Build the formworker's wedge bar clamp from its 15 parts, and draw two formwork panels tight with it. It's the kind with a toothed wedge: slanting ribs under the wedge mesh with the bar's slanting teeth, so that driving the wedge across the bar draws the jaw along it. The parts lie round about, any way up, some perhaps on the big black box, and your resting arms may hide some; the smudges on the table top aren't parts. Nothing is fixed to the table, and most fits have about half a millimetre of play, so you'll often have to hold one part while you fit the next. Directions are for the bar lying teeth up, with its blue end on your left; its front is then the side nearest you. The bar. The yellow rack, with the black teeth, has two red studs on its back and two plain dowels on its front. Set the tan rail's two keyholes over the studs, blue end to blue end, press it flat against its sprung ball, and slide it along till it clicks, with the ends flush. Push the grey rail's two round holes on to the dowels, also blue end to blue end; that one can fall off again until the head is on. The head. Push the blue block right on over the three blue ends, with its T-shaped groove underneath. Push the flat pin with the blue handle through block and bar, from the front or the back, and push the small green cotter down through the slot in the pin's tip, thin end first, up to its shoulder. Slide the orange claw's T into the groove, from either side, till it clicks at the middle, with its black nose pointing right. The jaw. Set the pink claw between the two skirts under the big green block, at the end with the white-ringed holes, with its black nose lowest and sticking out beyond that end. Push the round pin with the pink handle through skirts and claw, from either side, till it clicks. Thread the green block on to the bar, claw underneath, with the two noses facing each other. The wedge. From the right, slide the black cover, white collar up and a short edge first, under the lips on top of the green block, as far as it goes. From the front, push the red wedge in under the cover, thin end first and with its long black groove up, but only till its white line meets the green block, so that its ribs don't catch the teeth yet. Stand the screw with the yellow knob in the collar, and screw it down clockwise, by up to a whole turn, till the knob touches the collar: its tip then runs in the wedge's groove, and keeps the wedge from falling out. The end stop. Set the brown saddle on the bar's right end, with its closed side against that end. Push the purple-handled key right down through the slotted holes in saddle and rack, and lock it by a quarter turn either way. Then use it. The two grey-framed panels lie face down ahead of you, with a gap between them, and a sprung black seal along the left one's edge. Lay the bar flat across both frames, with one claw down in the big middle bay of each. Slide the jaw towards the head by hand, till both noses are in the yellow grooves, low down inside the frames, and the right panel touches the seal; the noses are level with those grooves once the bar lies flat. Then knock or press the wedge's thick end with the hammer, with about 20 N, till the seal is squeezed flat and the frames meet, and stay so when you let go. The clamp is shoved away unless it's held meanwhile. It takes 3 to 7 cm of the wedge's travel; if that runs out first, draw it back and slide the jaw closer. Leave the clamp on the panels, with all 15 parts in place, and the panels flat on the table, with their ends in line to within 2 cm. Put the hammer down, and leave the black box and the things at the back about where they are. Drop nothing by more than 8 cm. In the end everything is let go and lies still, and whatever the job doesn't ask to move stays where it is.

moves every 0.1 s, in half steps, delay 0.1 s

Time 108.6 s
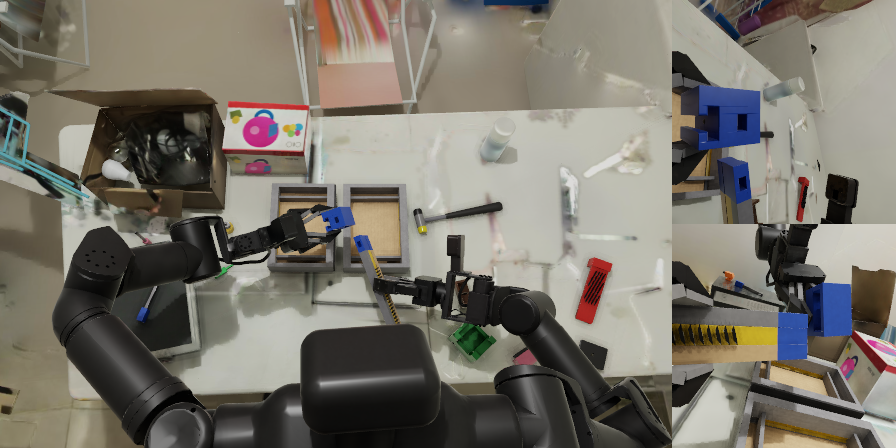C571 R519786315408531525537588529050e613741236 L497779349588533536529523407042e400707292

R497486510 L516506500
R497488510 L517510498499498497490
R497488510 L520510497
R497488510 L514510499
R497488510 L511506501498498499490
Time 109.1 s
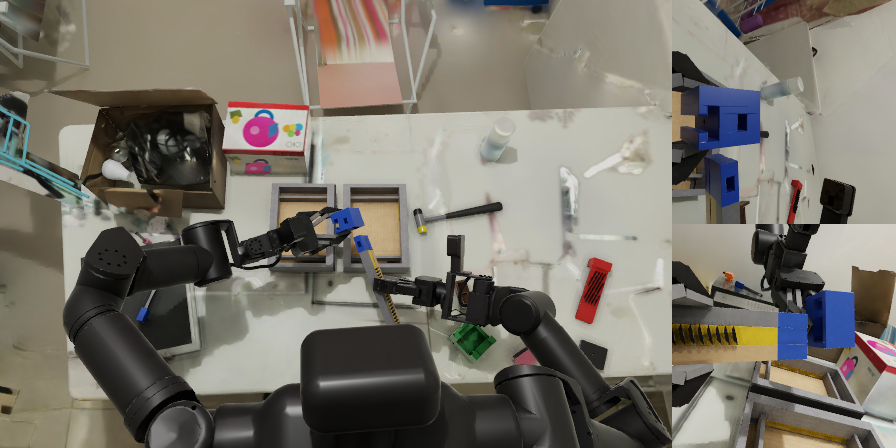C571 R519786315408531525537588529050e613741236 L502781348588531537532520407042e403710293

R497488510 L511508501
R498488508 L512508500
R497492505 L512508500498500499490
R498496504 L506506501
R498496504
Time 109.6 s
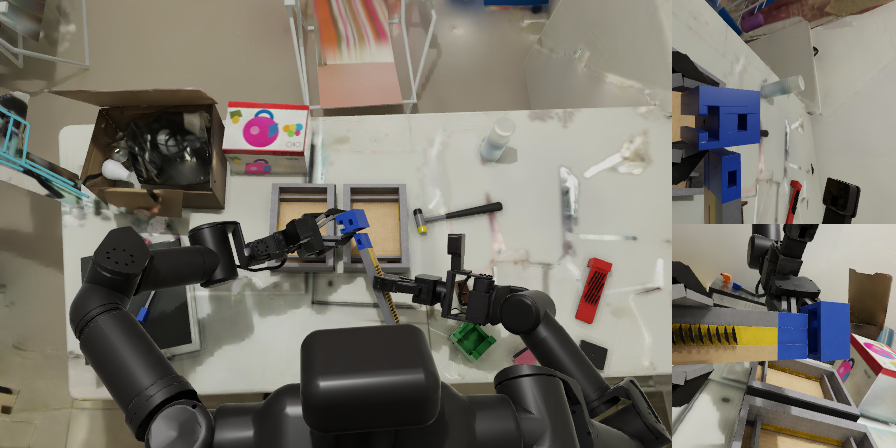C571 R519785316408530526537588530050e613741236 L504783348588531537533518407042e405711294

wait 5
L501502498
L500504496498500499490
L501506494
L500506496
L499502497
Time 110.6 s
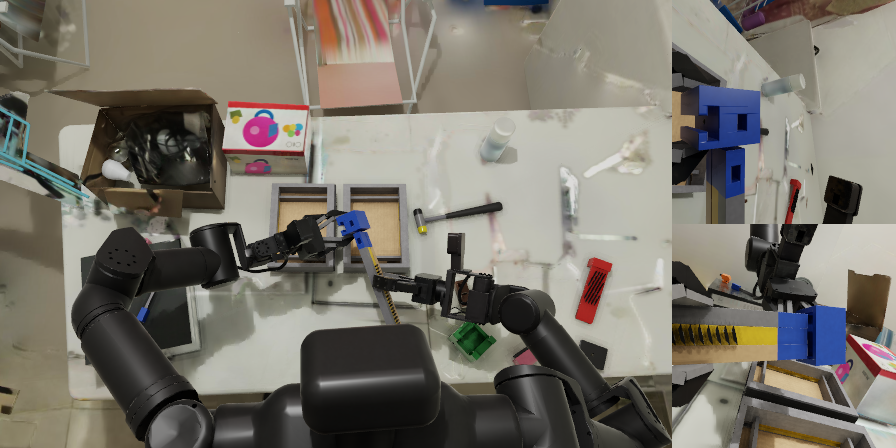C571 R518784316408529526537588530050e612741237 L505784347588531537533517407042e405712294

L499502497
L500502496
L500502496
L500502496
L500502496
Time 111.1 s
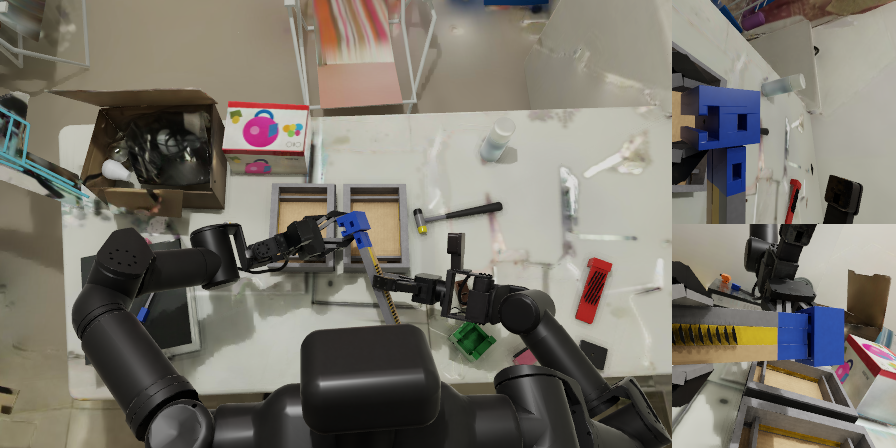C571 R518784316408529526536588530050e612741237 L505784347588531537533517407042e406712294

L502502492
L501502489
L501504489
L502504488
L503504490
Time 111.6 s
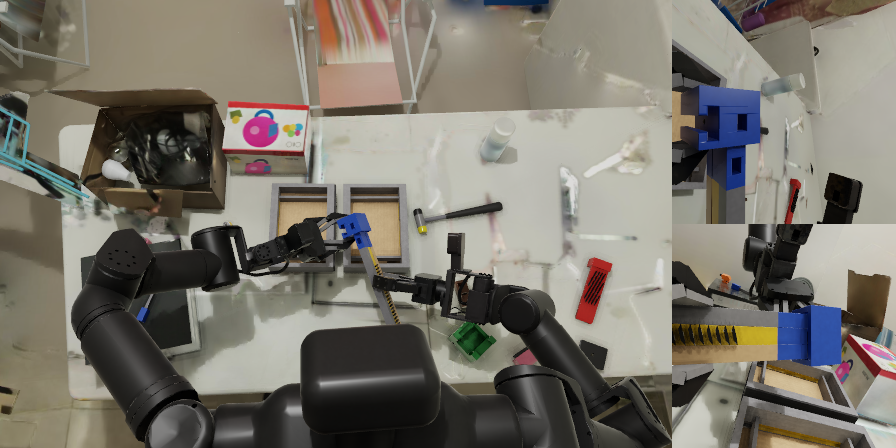C571 R518784316408529526536588530050e612741237 L505784346588530537533517407042e405712293

L502504492
L500502496
hold
L505502487498500499506
L507504479
L505504482
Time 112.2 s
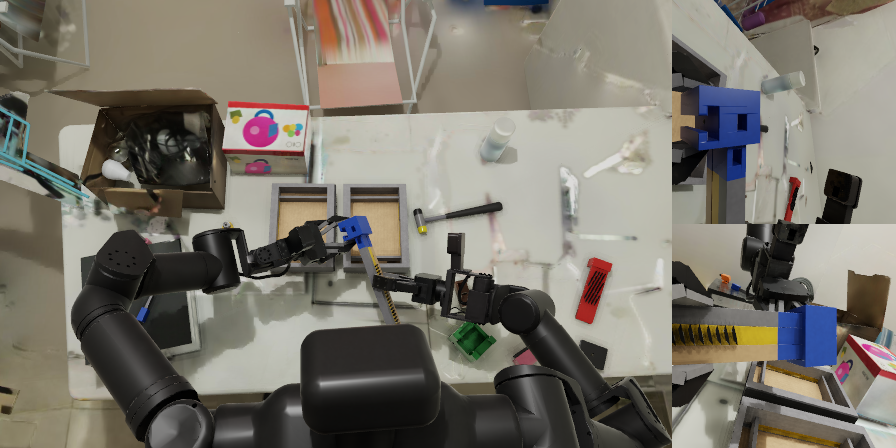C571 R518784316408529526536588530050e612741237 L506785344588530537533517407042e405712293

L504504484
L506506481
L507506479
L504504484
L504504484
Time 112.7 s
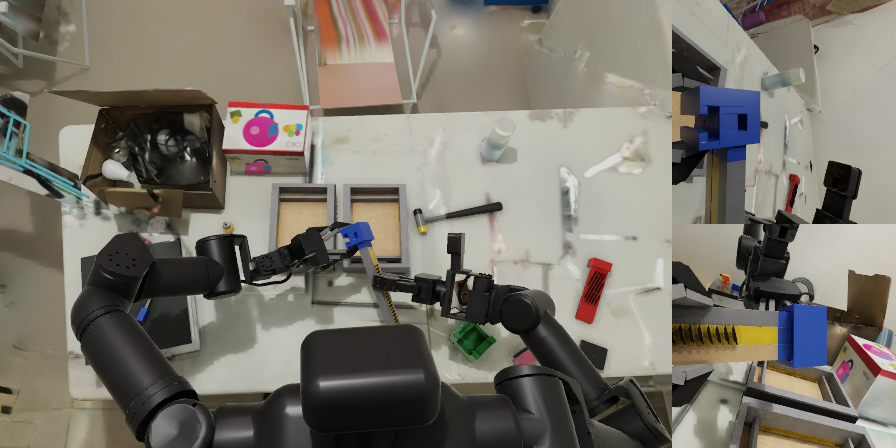C571 R518784316408529526536588530050e612741237 L507785341588530538534517407042e405713293

L506504481
L508504481
L509504480
L511506476
L511506476
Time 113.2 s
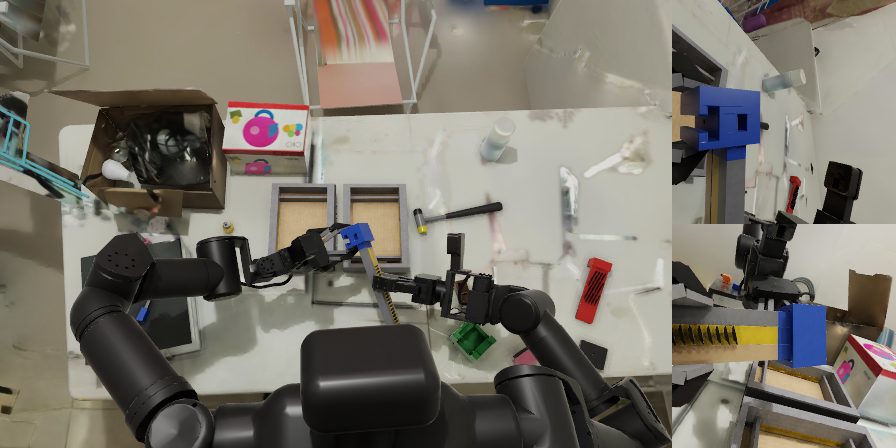C571 R518784316408529526537588530050e612741237 L507785340587530539535517408042e405713292

L510504478497506501500
L510504478497506501500
L510502478
L501502494
L500502496
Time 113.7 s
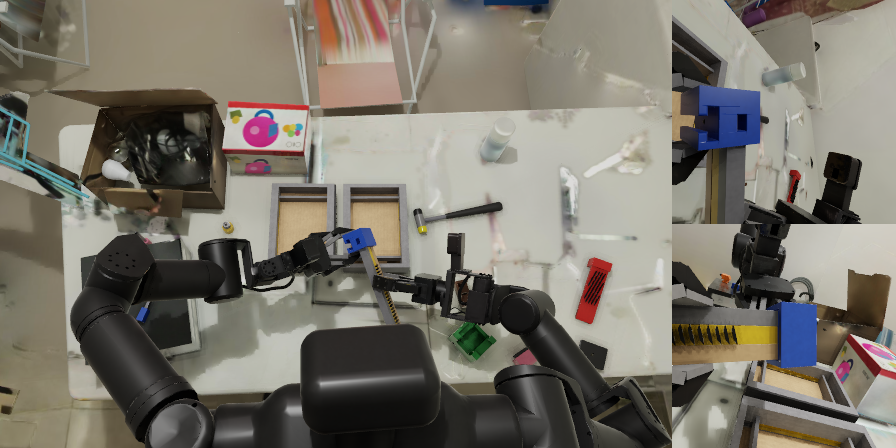C571 R518784316408529526537588530050e612741237 L508786338588531537533517407042e405713292

L500502496
L500502496
L500502496
L502502496
L502502496
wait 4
L502502496500500500515
L501502498500500500515
L500500500500500500511
L495500504
L497500505
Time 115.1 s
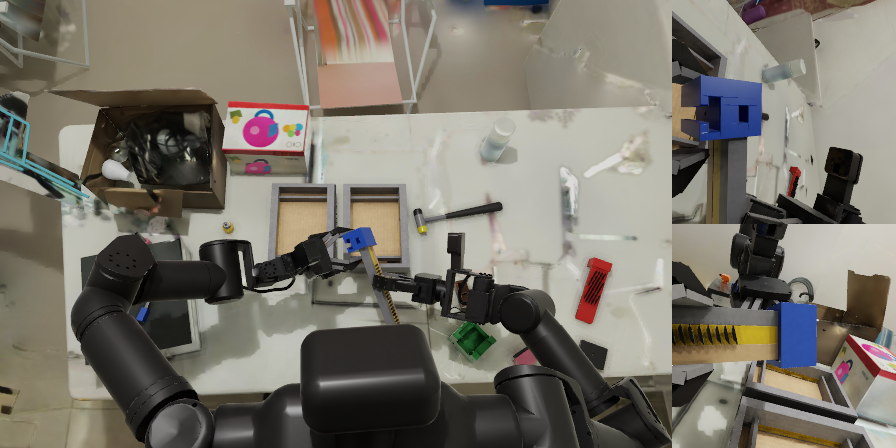C571 R518784316408529526536588530050e612741237 L509786337588531536532516407056e405713292

L497500505
L496500507
L471490495
L443480483
L429478480
L457484490
L455492494496492503500
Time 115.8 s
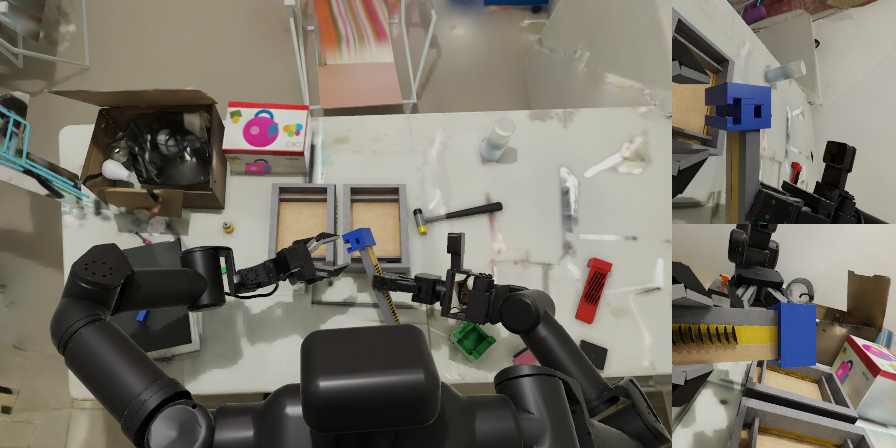C571 R518784316408529526536588530050e612741237 L500784332588531535532516407056e398710288

L439494487490490506500
L424498484486488508500
L455494496493490505500
L455496496493490505500
L438498489489486508500
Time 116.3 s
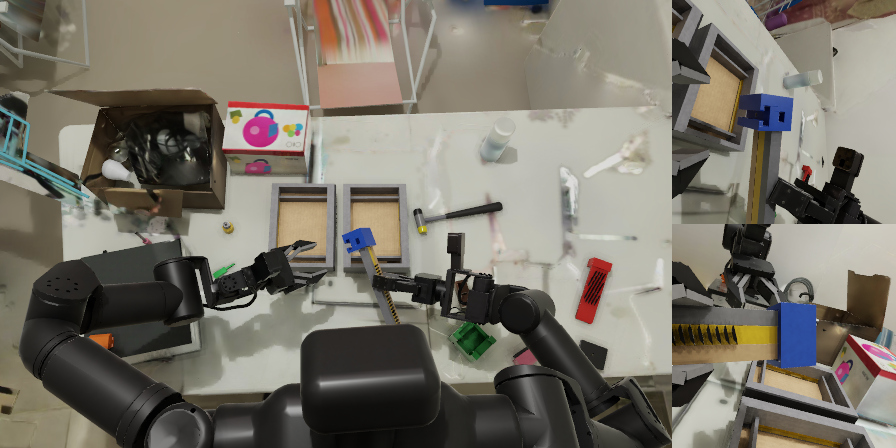C571 R518784316408529526536588530050e612741237 L488783328585538538536511408056e389704279

L424502486485484510500
L454498493490490506500
L453496495493488505500
L438498489489486508500
L424500484485482510500
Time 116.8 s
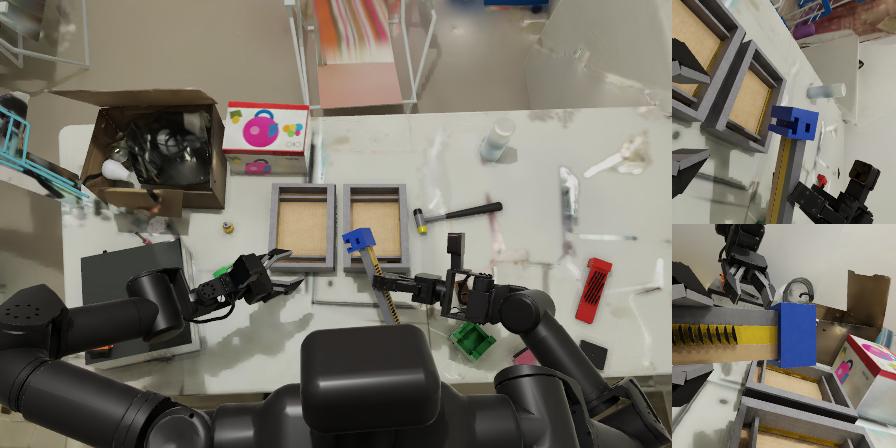C571 R518784316408529526536588530050e612741237 L473784323577549541545503411056e381698266

L455496496493488505500
L455496496493488505474
L438498489489484508474
L426498485488480509482
L455496496493488505495
